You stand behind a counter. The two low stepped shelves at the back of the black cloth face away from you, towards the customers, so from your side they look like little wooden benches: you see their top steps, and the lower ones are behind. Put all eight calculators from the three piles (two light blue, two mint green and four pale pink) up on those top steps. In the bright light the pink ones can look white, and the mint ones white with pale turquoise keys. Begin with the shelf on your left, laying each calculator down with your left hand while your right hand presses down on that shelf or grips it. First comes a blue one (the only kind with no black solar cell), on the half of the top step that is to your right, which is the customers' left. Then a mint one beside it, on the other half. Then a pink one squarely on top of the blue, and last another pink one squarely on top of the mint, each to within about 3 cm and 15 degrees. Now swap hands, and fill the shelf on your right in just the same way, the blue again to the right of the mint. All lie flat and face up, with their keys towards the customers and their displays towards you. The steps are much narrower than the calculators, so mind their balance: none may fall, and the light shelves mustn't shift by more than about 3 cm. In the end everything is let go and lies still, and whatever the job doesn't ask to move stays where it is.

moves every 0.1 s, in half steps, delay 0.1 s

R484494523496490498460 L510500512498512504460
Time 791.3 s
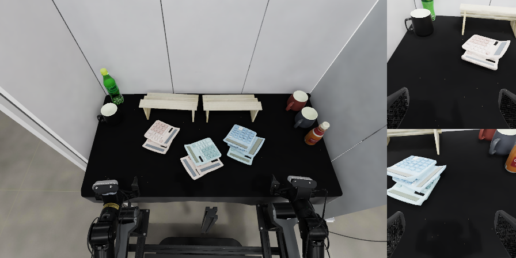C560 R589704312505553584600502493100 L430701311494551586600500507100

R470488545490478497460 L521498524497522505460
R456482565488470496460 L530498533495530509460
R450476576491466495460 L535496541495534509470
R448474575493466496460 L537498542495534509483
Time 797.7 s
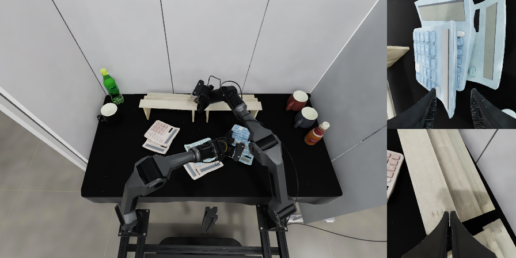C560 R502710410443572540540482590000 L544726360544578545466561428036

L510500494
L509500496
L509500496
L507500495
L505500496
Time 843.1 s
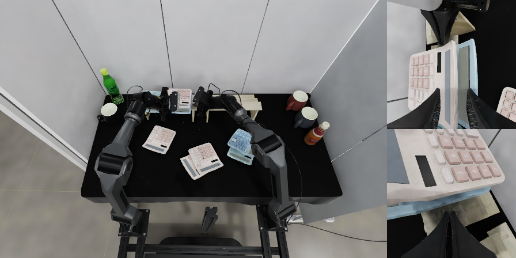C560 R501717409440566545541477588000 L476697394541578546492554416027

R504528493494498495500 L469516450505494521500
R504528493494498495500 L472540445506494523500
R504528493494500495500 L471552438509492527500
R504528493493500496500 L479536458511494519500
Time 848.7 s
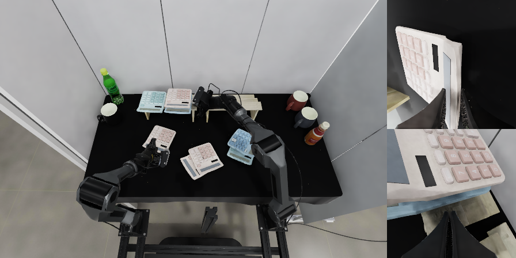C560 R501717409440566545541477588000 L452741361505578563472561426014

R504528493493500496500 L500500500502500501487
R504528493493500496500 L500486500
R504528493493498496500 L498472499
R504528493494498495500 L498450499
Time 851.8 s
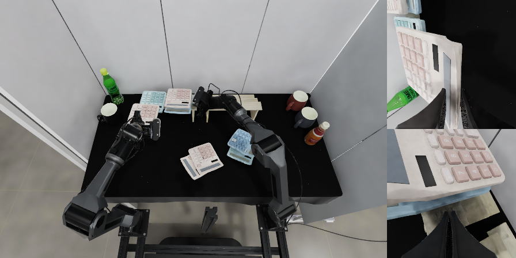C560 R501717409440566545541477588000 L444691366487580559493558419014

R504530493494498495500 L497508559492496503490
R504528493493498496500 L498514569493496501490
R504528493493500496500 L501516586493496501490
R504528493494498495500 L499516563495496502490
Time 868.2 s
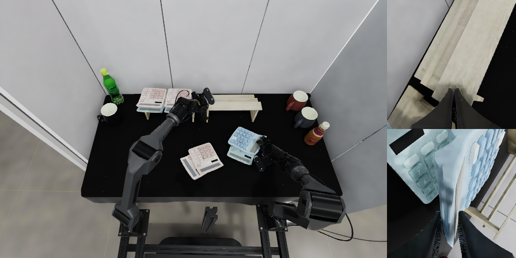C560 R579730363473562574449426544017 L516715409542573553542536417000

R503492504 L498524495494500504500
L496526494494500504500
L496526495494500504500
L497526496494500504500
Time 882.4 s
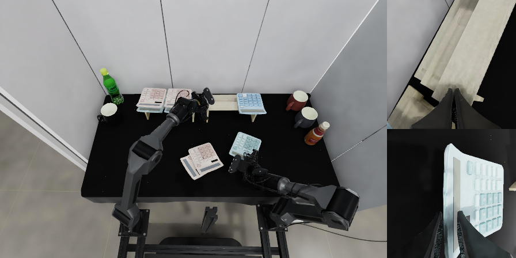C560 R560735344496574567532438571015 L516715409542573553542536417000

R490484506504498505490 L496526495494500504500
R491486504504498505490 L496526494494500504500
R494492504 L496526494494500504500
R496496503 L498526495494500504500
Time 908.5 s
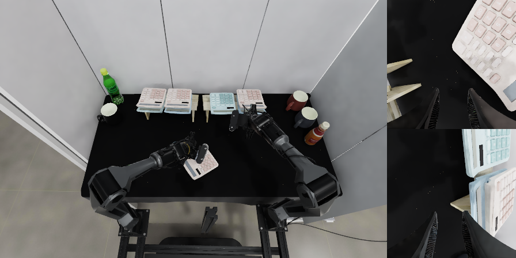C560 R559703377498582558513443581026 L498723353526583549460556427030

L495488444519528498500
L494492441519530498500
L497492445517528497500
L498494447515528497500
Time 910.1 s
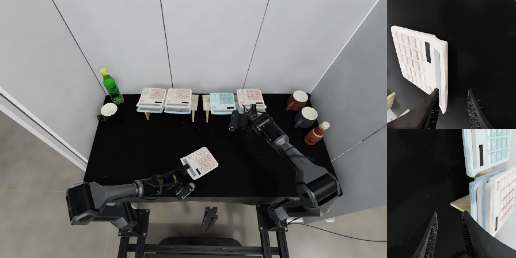C560 R559703377498582558513443581026 L489735327532583546429554454030

L520472501506506488500
L521470504505504487500
L522470505505504487500
L522470505505504487500
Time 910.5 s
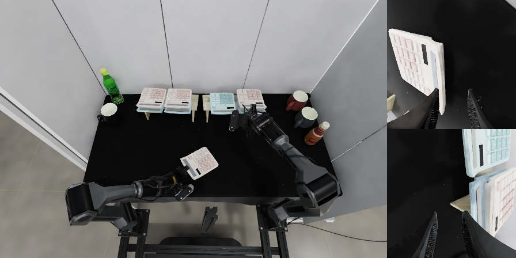C560 R559703377498582558513443581026 L488735327533583546428553456030

L522470505505502487500
L520474506504502488500
L515480506503500490500
L512486504503500495500
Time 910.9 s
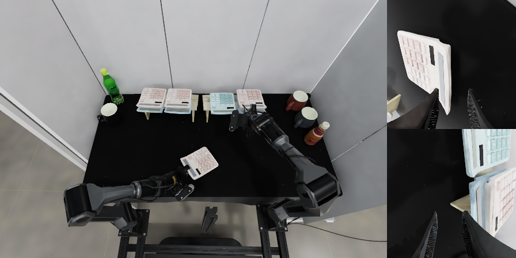C560 R559703377498582558513443581026 L491732327537580546430557457030

L505492503
L502496501
hold
hold
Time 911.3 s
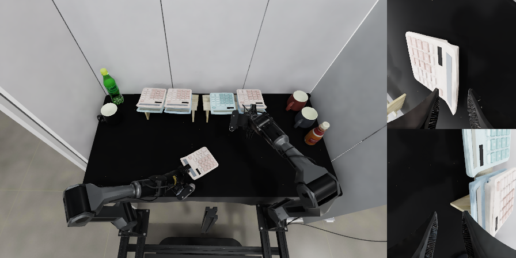C560 R559703377498582558513443581026 L492731327539579547431559458030

hold
hold
hold
hold
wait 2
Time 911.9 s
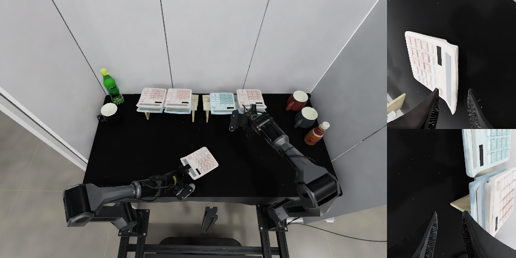C560 R559703377498582558513443581026 L491731327538580547431558458030

hold
L509516509500502496500
L520532517499502493500
L526546520499504493500
L525556517497504496500
L518552514
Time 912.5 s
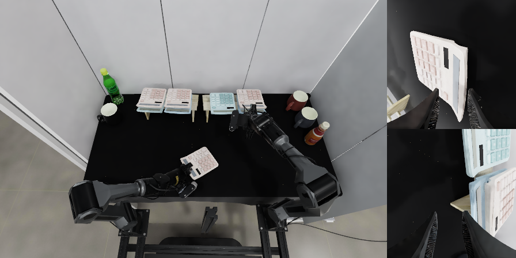C560 R559703377498582558513443581026 L496735331542576549433563460030

L512544508
L504532502495500502500
L496524498495500502500
L493520496495500502490
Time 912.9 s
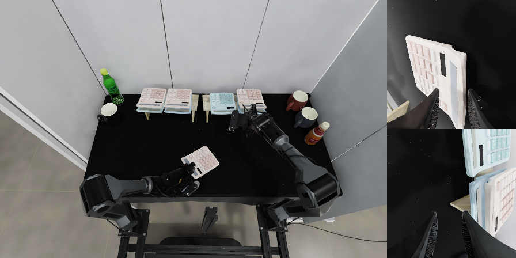C560 R559703377498582558513443581026 L498738332544576549434564461030

L491518495494500504490
L492518494495500504494
L492518494495500504500
L491516495495500504500
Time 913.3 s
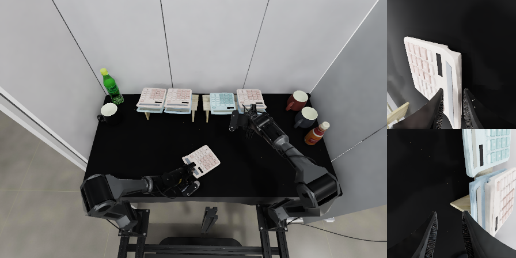C560 R559703377498582558513443581026 L498739332544576548433563460019

L493512496
L497506496
hold
L498502499498498499481
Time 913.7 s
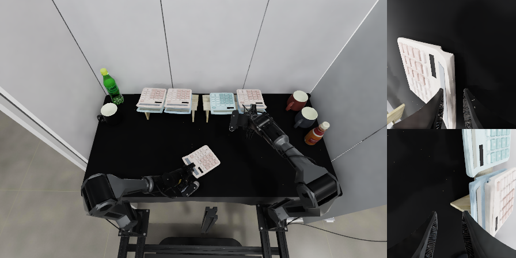C560 R559703377498582558513443581026 L497740332543577547432562460019

L500500500500500500481
L500502500500500500490
L498502499500502500491
L498502499500502500491
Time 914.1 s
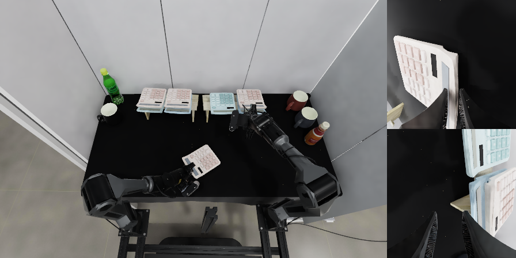C560 R559703377498582558513443581026 L497740332543577547434562459010

L499488497
L498474499
L500452500
L504432502
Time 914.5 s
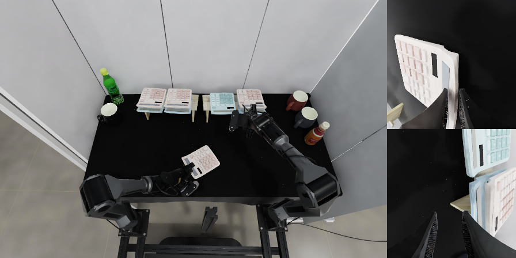C560 R559703377498582558513443581026 L496739331542579545431560459010

L508436506
L510452507503496495491
L510468507503496495491
L512470506504498493491
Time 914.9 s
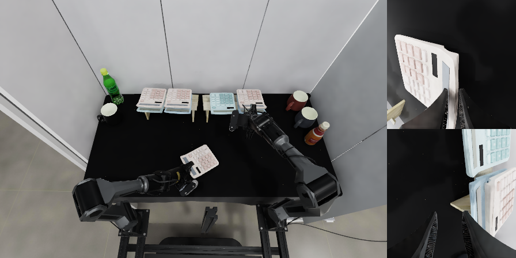C560 R559703377498582558513443581026 L495735331539580545430558458010

L514470507505498491491
L514472507505498491491
L512476506504498493491
L507484504
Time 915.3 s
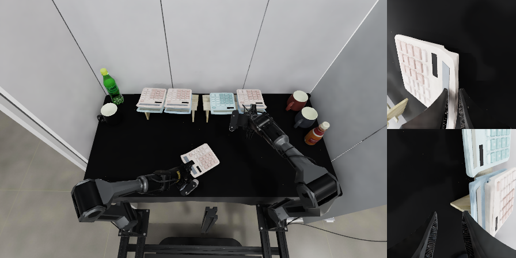C560 R559703377498582558513443581026 L496732332541579546432560458010

L504492502
hold
hold
hold
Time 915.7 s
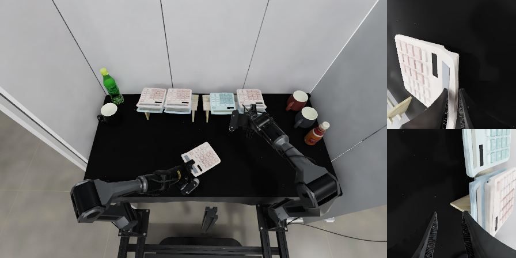C560 R559703377498582558513443581026 L497731332542578547433561458010

L520500517497490501491
L543498535495478502491
L559502551492466503491
L563508553490462506491
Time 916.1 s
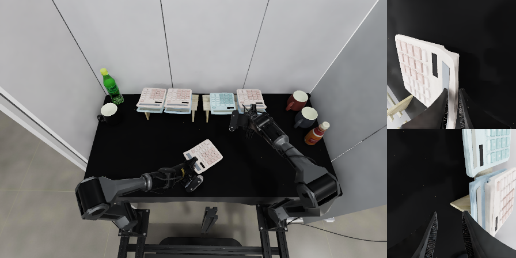C560 R559703377498582558513443581026 L503730337538578550437561452010

L550512543492466507491
L549514541493464505491
L552518543493460505491
L546518537494466504491
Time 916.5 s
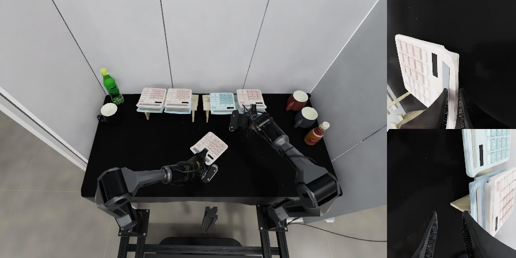C560 R559703377498582558513443581026 L513730345526580554447558439010

L548518538494464504491
L547520535494464504491
L543520531495466504491
L534520526495470504491
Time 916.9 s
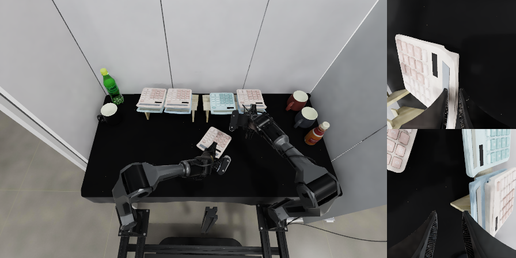C560 R559703377498582558513443581026 L522731352516581556460557429010

L527520523496474503491
L524518519496478503491
L516516513496482503491
L508522506498488504491
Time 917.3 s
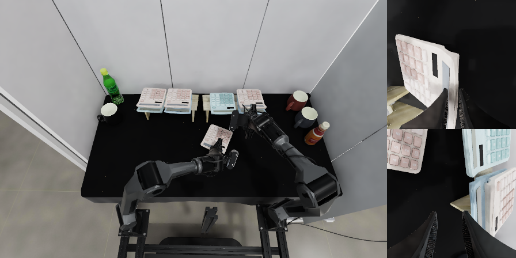C560 R559703377498582558513443581026 L527733356509581557468557424010

L503526504498492504491
L501528503498494504491
L499524502
L499524502
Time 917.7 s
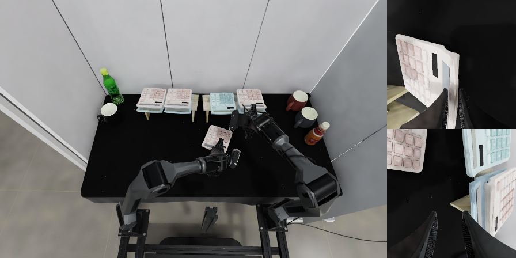C560 R559703377498582558513443581026 L528735356506582557472556422010

L497524501
L497522501
L496518503
L496516500
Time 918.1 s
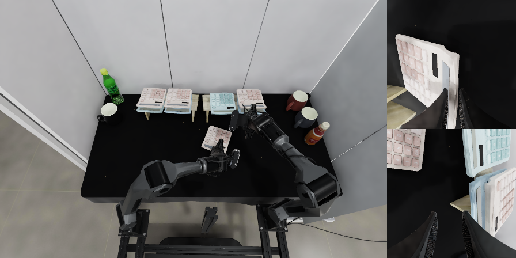C560 R559703377498582558513443581026 L528737356505582557473556422010

L496514500
L496514500
L496514500500502504520
L496514500500502504520
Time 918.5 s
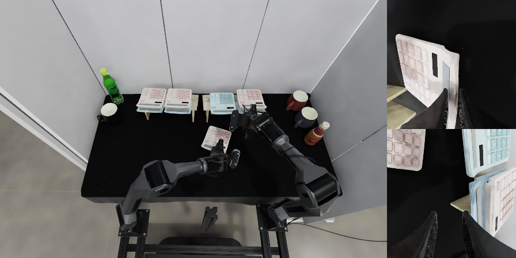C560 R559703377498582558513443581026 L528737356505582557473556422012

L498510499499502502515
L496510498
L496510498
L496506498
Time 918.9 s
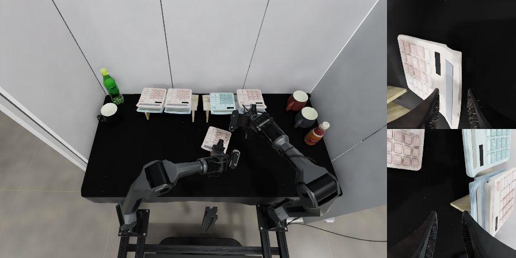C560 R559703377498582558513443581026 L528738356505582557471556422029

L497504501
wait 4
L498486490
L498470479
L486446470497496496471
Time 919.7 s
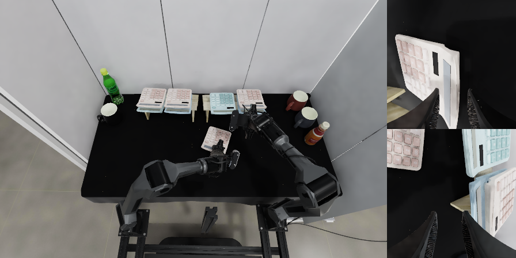C560 R559703377498582558513443581026 L528738356505582557471556422029

L476422468496494491471
L477430475496494491486
L465436493492490485500
L454440510489486481500
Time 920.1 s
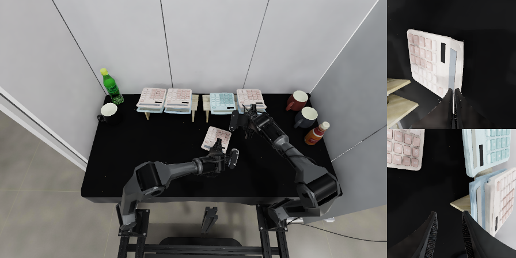C560 R559703377498582558513443581026 L525728352508583555476556420000

L450442519489486478500
L450440533490484475500
L454438542493486474500
L457436545494486472500
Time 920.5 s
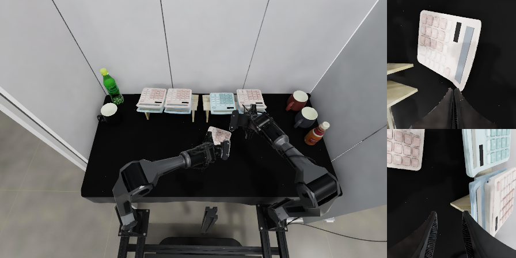C560 R559703377498582558513443581026 L516721357511585552489553416000

L465438554494486472500
L477438562496484473500
L485436569496484473500
L495438576498484472500
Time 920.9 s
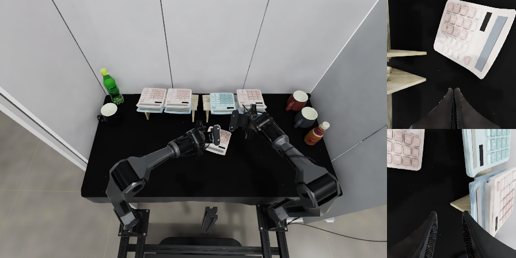C560 R559703377498582558513443581026 L509712368518585550507549413000

L498448578495484475500
L502458580494484477500
R485512490 L506468580493486478500
R471524478502502501500 L511476580493488478500
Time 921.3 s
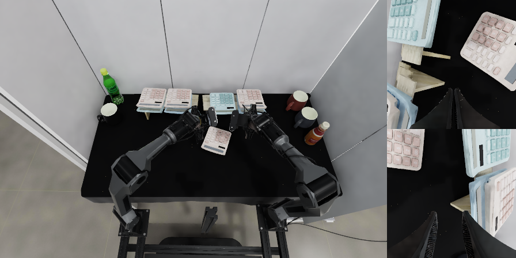C560 R558704376498582558513443581026 L509705382525583550522546414000

R460532468503504504500 L514480582491488478500
R456534464506506505500 L519492582491490478500
R454536463508506506500 L524502580491490478500
R452538462507506508500 L526510576493492478500
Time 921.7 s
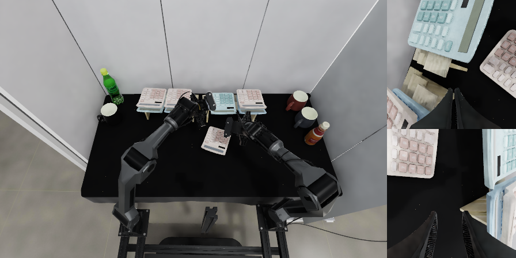C560 R551710370498581559514442580026 L511705397531581549533539414000

R450542461507506508500 L526514567495494479500
R448544457507506508500 L525516560495496479500
R456538464507504508500 L522510545497498485500
R457540465506504510500 L515500523498500490500
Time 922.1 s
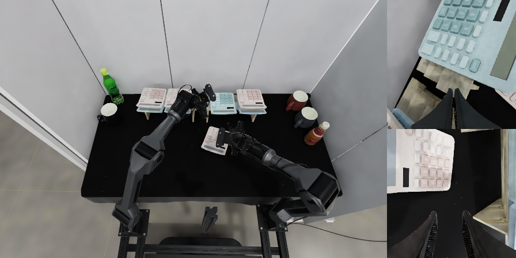C560 R543717363496579562518440578026 L515710408537579548541533415000

R455548461506504510500 L508492506
R461542467505504507500 L505486498
R465544468504502506500 L504484497
R468542470504502506500 L504486497
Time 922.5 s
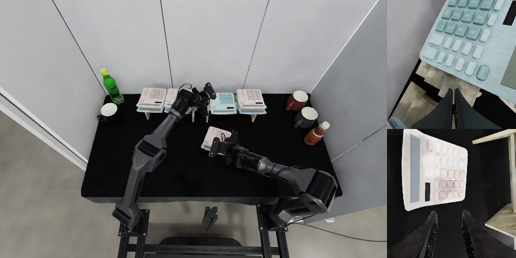C560 R537722357493576565522438575026 L515711409538579548541532415000

R470542471502502505500 L504488497
R475534478 L503490499
R481530484501502503500 L501494498
R485528486
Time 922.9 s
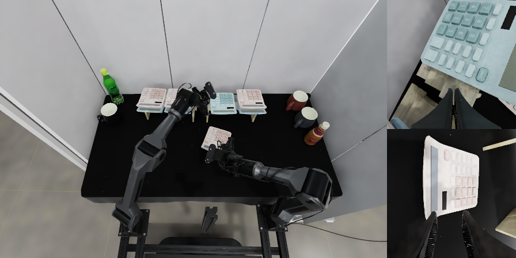C560 R533727353492575566524438574026 L516710409539579548541532414000

R487528486502500501500
R489524487
R489522490502500501500
R491520491
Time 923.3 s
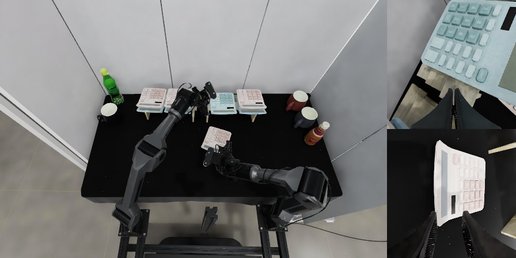C560 R531730351490574566525437574026 L516710409539579548541532414000

R491520491
R493520492500502500500
R496516494 L502494501
R499512497 L502494501
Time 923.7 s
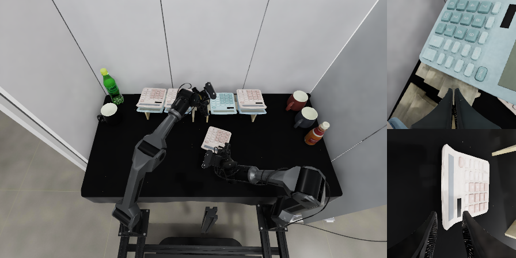C560 R530732349489574567526437574026 L516710409539579547541531414000

R500510500 L502496501
R500510500 L502496501
R501510498 L502496501
R501508498
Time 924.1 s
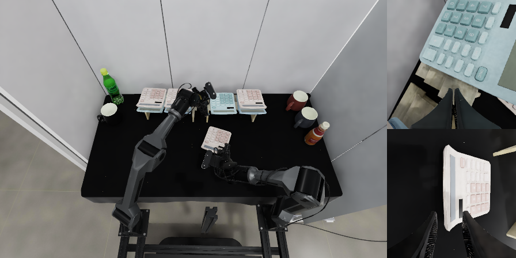C560 R529732349489574567526437573026 L516710409539579547541531414000

R503506499 L502496501
R502504501
hold
hold
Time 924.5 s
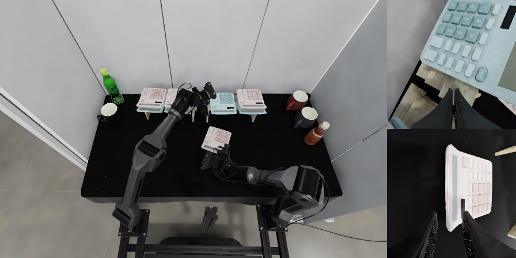C560 R529733349489574566526437574026 L516710409539579548541532414000

hold
hold
R498514513501500503500 L500512500502500496500
R496528525 L502524501505500496500
R492536529500498504500 L500536500
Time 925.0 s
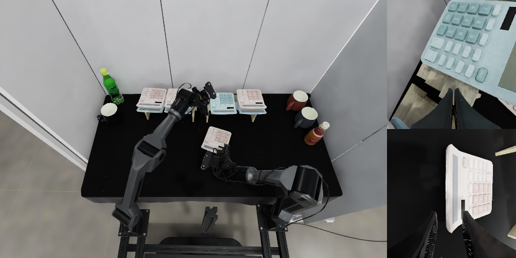C560 R529735350490573567526437573026 L516710409540578549542532415000

R493538532 L498542499
R493530528 L497540496
R494524524 L496536495
R494514515 L496528495
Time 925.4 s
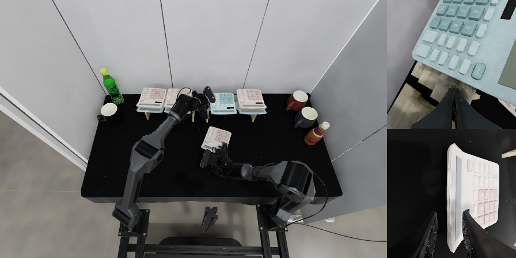C560 R528741355488574567525437574026 L516716409541577550542533415000

R495504509 L497526496
R495498506500500504492 L496526495
R497496505500500504492 L496526495
R497496505500500504495 L496526495
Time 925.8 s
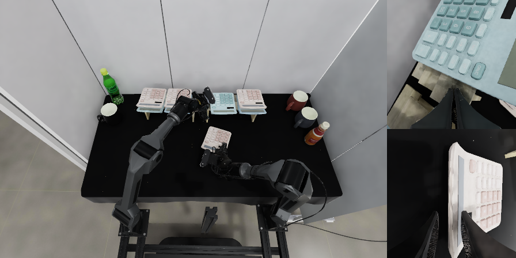C560 R528742355488574567525437574019 L516715409542575551542534416000

R498496504 L496526495
R498496504 L496526495
L496526495
L496524495
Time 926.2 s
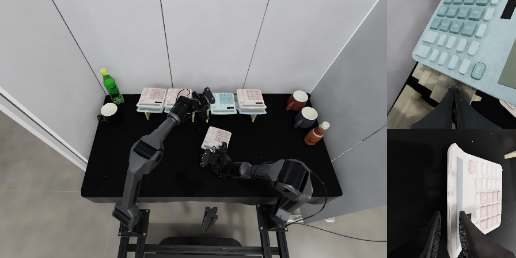C560 R528742356487574566526438574019 L516715409542575551542534416000

L496522495
R498496499502500501481 L496522495
R498498499500500500481 L496520495
R498498499500500500487 L496520495
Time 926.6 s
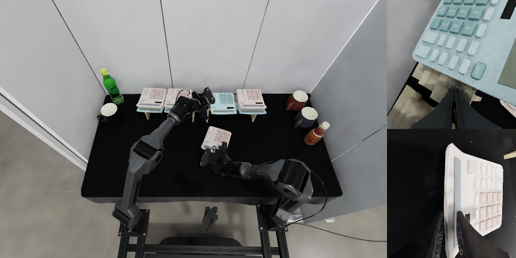C560 R528742356487574566526438574013 L516715409542575552542534416000

R500498500500500500488 L496518495
R500498500500500500488 L496518495
R500486500 L496518495
R500472500 L496518495
R500472500 L496518495
R499470502 L496518495
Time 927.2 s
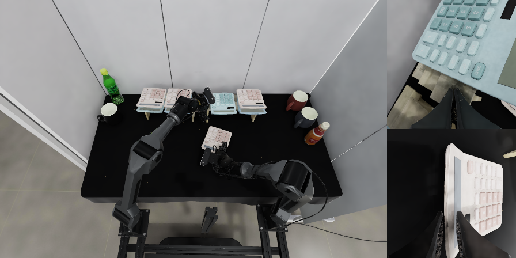C560 R528740355487574565526439575013 L516715409542575552542534416000

R500470504 L496518495
R502470505 L496518495
R504470506 L496518495
R504472505 L496518495
